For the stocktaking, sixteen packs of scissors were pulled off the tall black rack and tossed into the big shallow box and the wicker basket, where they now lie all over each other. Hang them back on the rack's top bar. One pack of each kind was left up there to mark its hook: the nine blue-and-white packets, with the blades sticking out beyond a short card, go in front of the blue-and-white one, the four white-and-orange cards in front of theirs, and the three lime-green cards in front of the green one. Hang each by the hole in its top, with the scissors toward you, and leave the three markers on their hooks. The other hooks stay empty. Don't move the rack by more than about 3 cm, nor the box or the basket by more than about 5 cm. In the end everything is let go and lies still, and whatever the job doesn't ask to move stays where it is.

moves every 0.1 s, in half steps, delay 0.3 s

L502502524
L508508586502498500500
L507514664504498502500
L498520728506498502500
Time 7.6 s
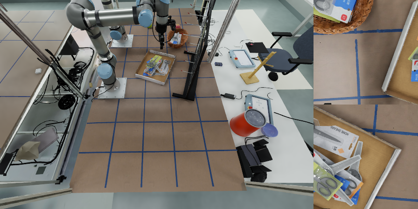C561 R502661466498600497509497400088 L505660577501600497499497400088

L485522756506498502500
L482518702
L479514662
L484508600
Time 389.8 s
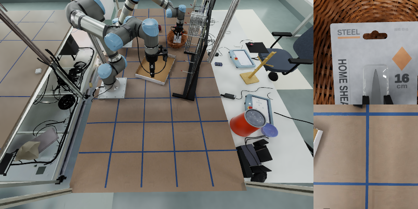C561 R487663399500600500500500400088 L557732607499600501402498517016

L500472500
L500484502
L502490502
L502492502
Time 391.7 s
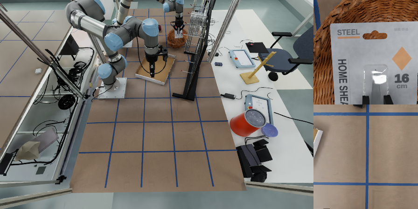C561 R487663399500600500500500400088 L557715601515599497401515501016

L495420446475458458490
L495420446473458458490
L495420446471460458490
L495420446467460459490
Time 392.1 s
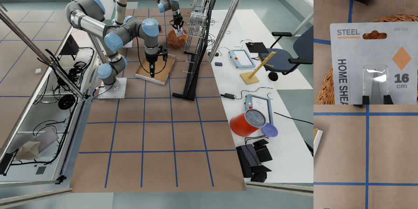C561 R487663399500600500500500400088 L557705595533594493407531482016

L495420446467462461490
L495420446465464461490
L495420446463464461490
L495418446461466461490
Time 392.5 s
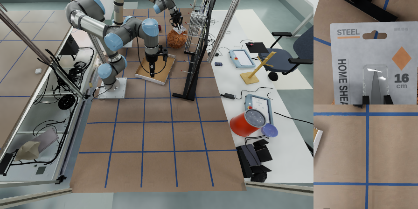C561 R487663399500600500500500400088 L557696589550586489418543462016

L495418446459466461490
L495418446457468463490
L495418446457470463490
L493418446455472463490
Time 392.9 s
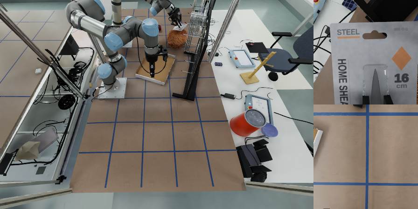C561 R487663399500600500500500400088 L557686583566574486433549444016

L493420446455474463490
L493420446453476463490
L493420446453478463490
L495420446453480465490
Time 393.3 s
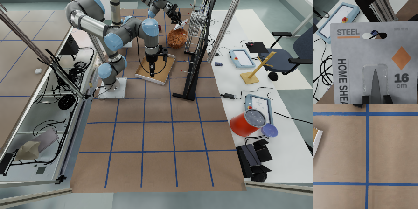C561 R487663399500600500500500400088 L557675576578560483449546428016

L497422446453482467490
L499422446455484469490
L501422446457488471490
L503424446460490473490
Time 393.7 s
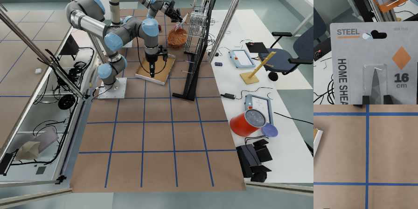C561 R487663399500600500500500400088 L556665570588543481463538415016

L505422446462492475490
L507422446464492477490
L507422446466494477490
L509424446468494479490
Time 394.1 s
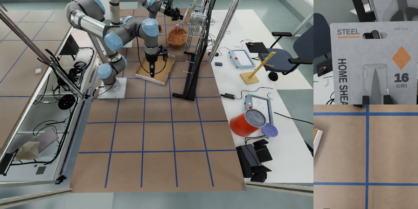C561 R487663399500600500500500400088 L557655563594529479471526408016

L511424446470496481490
L513424444472496482490
L515424444474498484490
L517426444476498484490
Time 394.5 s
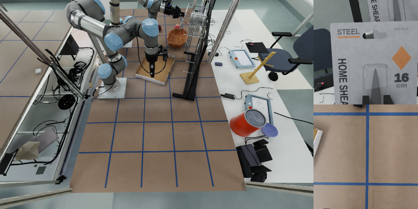C561 R487663399500600500500500400088 L558646557596517479476516404016

L517426444478498486490
L517428444480498486490
L519428446482498488490
L515446458486500490490
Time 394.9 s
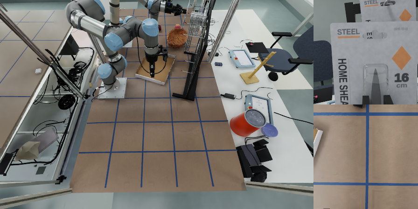C561 R487663399500600500500500400088 L559636550597508478478507403016

L510464472492500494490
L506482484
L504492492
L502498496
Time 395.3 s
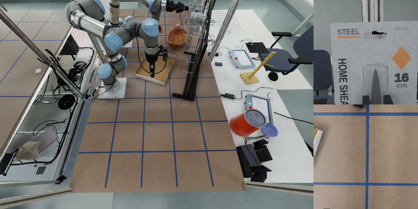C561 R487663399500600500500500400088 L561628544598501478478501402016

hold
hold
hold
hold
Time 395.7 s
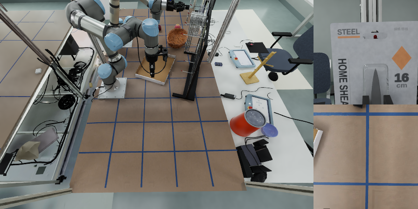C561 R487663399500600500500500400088 L562627544598500478478500402016

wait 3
L504502498
L508502498
L514502496
L518500494
L520504494
L522506494
L522508494
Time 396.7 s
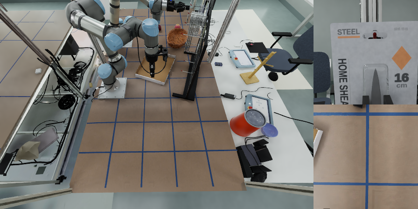C561 R487663399500600500500500400088 L563627543598501478478500402016

L522508494
L522506494
L522504492500502500490
L526502492500506500490
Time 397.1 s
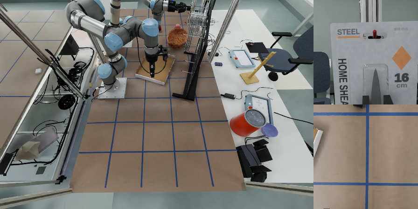C561 R487663399500600500500500400088 L566628542598501478478500402016

L530502489500506500490
L532500491500508500490
L532500493500508500490
L530500493500508500490
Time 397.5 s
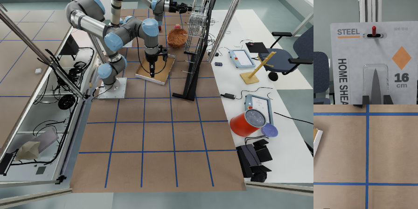C561 R487663399500600500500500400088 L568629541597501477477500403016

L528500494500506500490
L524500496
L522500496
L520500498
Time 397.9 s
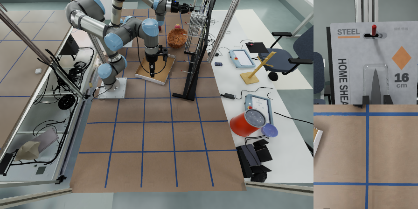C561 R487663399500600500500500400088 L572629540597501474474500403016

L518500498
L516498498500502498490
L516498498
L514498498
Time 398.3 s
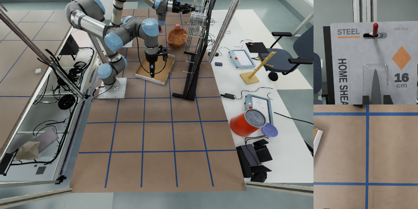C561 R487663399500600500500500400088 L574629539596501473473500404016

L512498498
L512498498
L510498498
L510498500
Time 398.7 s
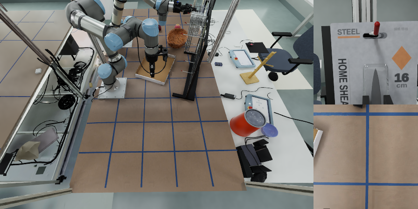C561 R487663399500600500500500400088 L576629539596501472472500404016

L510498500
L510500500
L510500498
L510500498
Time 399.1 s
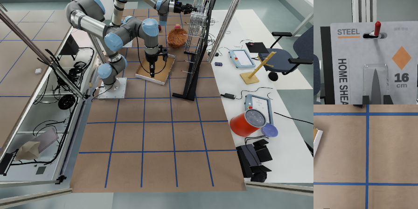C561 R487663399500600500500500400088 L577629539596500472472500404016

L508500498
L508498498
L508498498
L508498498
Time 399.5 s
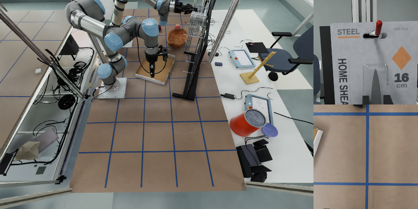C561 R487663399500600500500500400088 L578629538596500472472500404016

L506500498
L504500500
hold
hold
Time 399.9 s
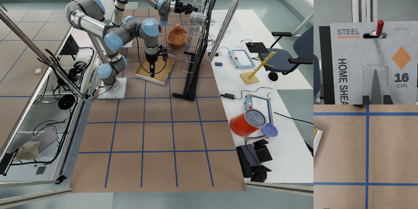C561 R487663399500600500500500400088 L579629538596500472472500404016

hold
L502500500500502500540
L500500500500502500540
L498502500500502500540
L496502502500500500540
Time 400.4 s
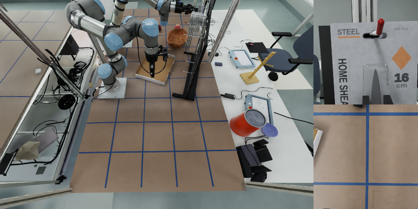C561 R487663399500600500500500400088 L579630538596500472472500404016

L496502502500500500540
L496502502500500500540
L498500502500500500532
L498498502500500500532
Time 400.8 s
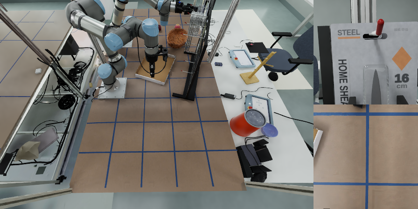C561 R487663399500600500500500400088 L579630538596500471471500404056

L498498502500500500522
L498498502500500500507
hold
hold
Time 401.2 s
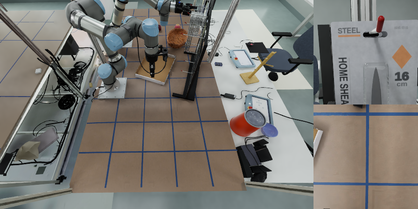C561 R487663399500600500500500400088 L579630538596500471471500404087

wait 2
L482498504
L438496519
L379494538
L325494555
L299500560
L317504553
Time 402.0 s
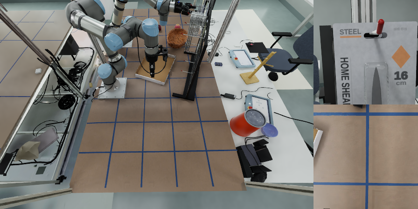C561 R487663399500600500500500400088 L575629540596501471471500404088

L367506538
L416506523
L454504513
L478502504
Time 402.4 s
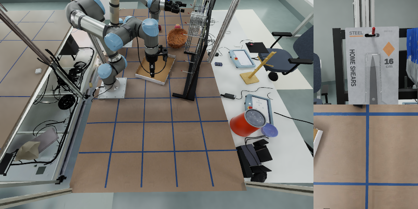C561 R487663399500600500500500400088 L553629546596501471471500404088

L492500502
hold
L506500498
L508500498
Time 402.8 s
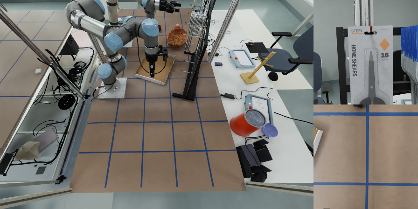C561 R487663399500600500500500400088 L546630548596501471471500404088

L508500498
L508500498
L506500498
hold
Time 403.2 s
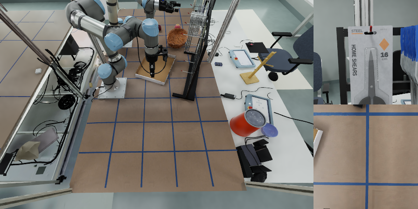C561 R487663399500600500500500400088 L546630548596500471471500404088

hold
hold
hold
hold
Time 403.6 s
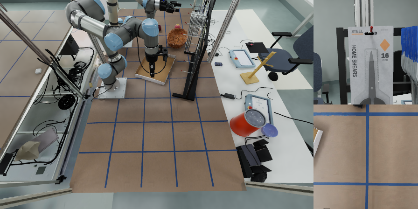C561 R487663399500600500500500400088 L547630548596500471471500404088

hold
hold
hold
hold
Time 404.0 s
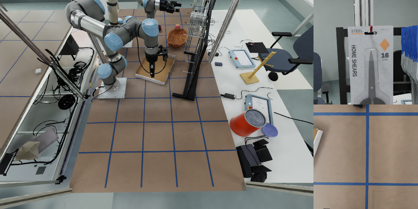C561 R487663399500600500500500400088 L547630548596500471471500404088

hold
hold
hold
hold
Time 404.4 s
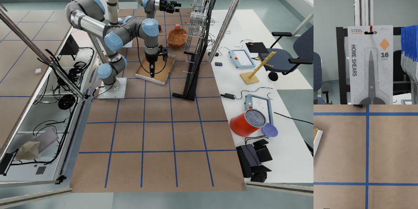C561 R487663399500600500500500400088 L547630548596501471471500404088

hold
hold
hold
hold
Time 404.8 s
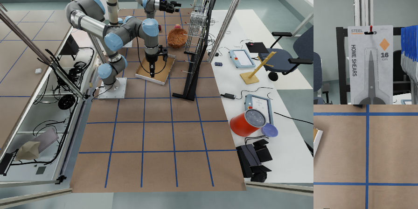C561 R487663399500600500500500400088 L547630548596501471471500404088

done
